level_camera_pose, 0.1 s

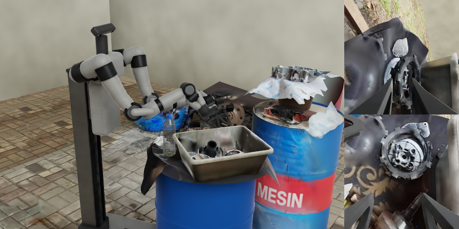R 218 713 1791, 58 81 10, 31 -10 -95, 58. L 305 754 1893, 60 44 -67, 7 -86 -50, 22. Camera 823, 0 34 94, 100 0 0
R554678698558581510531490405058 L576689723560544433507414450022

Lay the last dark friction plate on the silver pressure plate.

R554678698558581510531490405060 L574686730561544434508414450024
